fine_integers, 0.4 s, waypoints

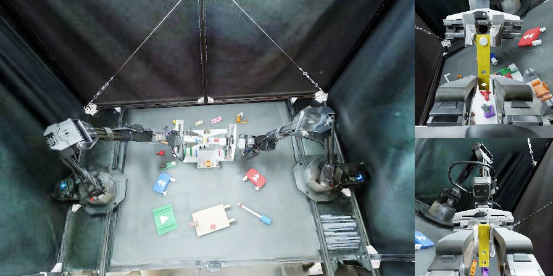R 137 3 173, 0 96 27, 87 -13 47, 16. L 162 31 135, -1 -97 -25, -87 14 -48, 15. Camera -269 8 1036, 44 -1 -90, -5 -100 -2
13747,261,17275,-7700,-13135,-17366,1567,16227,3084,13469,10414,-18131,13890,1512

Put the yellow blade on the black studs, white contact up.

13642,284,17278,-7699,-13143,-17362,2842,16279,3281,13370,10418,-18129,13890,913
